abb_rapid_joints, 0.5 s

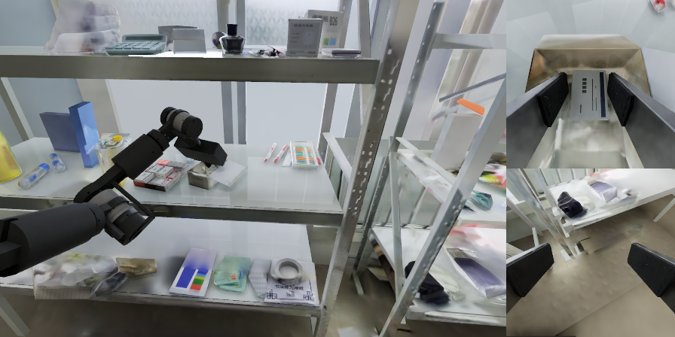R joints 112 -91 73 78 -10 -52 -157, 628 -387 -221, 76 0 -65, -1 -100 -2, 86. L joints -151 -68 115 -59 -27 75 -13, 762 553 35, 62 5 -78, 7 -100 -1, 43. Torso joints 479. Base. Head 30 29. Camera 130 33 464, 77 43 -48, 49 -87 1
T_ROB_R: MoveAbsJ [111.8,-90.7,73.0,77.5,-10.2,-51.8,-157.4], vmax, fine, tool0;
T_ROB_R: g_MoveTo 86.0;
T_ROB_L: MoveAbsJ [-151.1,-67.6,115.5,-59.2,-27.1,75.1,-12.5], vmax, fine, tool0;
T_ROB_L: g_MoveTo 43.3;
Set_torso [479.1];
Set_base [0.0,0.0,0.0];
Set_head [29.9,28.9];

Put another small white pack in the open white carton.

T_ROB_L: MoveAbsJ [-153.2,-67.5,115.5,-60.4,-27.7,77.1,-12.7], vmax, fine, tool0;
T_ROB_L: g_MoveTo 41.5;
Set_head [29.8,28.9];
